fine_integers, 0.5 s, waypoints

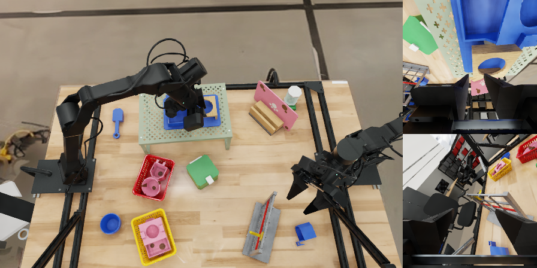R -155 -249 235, -64 71 -30, 62 24 -75, 79. L 167 1 191, 2 -49 -87, 100 4 0, 28. Camera -308 7 1020, 43 0 -90, -2 -100 -2
-15515,-24903,23516,-14380,-12090,425,7919,16651,78,19132,18918,19598,-4973,2770

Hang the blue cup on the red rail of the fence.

-20151,-30021,13893,-18064,-17937,682,7976,16656,72,19147,18921,19595,-4979,2842
